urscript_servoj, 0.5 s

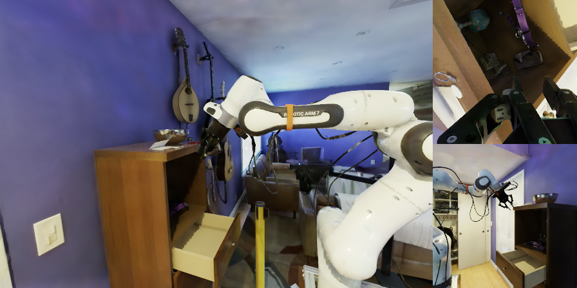R joints 4 -41 -1 -130 -10 129 -57, 477 -1 581, 66 -8 -75, -67 40 -63, 29. Camera 121 604 702, 43 -90 -12, -90 -42 -4
servoj([0.0668, -0.7142, -0.0113, -2.2613, -0.1803, 2.2500, -0.9862])
rq_move(169)

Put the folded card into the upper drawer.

servoj([0.1627, -0.4883, -0.0836, -1.9988, -0.1956, 2.3043, -1.2484])
rq_move(167)
